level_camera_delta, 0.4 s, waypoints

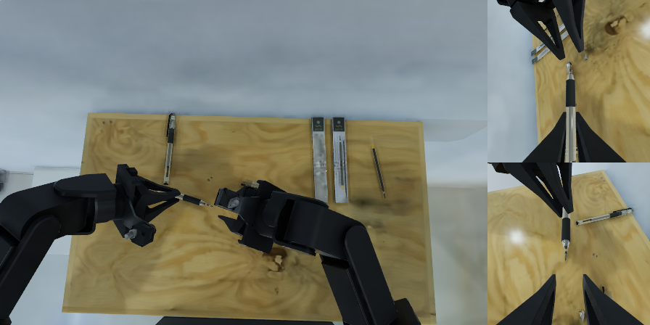R -29 709 79, -70 68 22, 31 1 95, 28. L -124 707 101, 81 57 17, -23 57 -79, 10. Camera 816, 0 98 22, 100 0 0

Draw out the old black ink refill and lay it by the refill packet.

R487496504501500500502 L500500500500500500490
